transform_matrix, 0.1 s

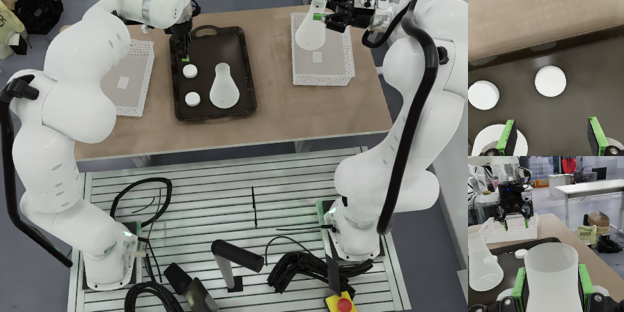R 585 -341 239, 27 96 0, 96 -27 0, 46. L 567 91 129, 0 0 -100, 99 -16 0, 69. Camera -268 0 1120, 40 -3 -92, -10 -99 -2
right matrix: 0.001 0.962 0.272 0.585 0.004 -0.272 0.962 -0.341 1.000 0.000 -0.004 0.239; gripper: 0.046
left matrix: 0.160 0.987 0.004 0.567 0.987 -0.160 0.002 0.091 0.002 0.004 -1.000 0.129; gripper: 0.069

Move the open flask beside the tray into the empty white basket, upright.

right matrix: -0.002 0.963 0.269 0.587 0.000 -0.269 0.963 -0.374 1.000 0.002 0.000 0.221; gripper: 0.006
left matrix: 0.296 0.955 0.005 0.557 0.955 -0.296 0.002 0.084 0.003 0.004 -1.000 0.188
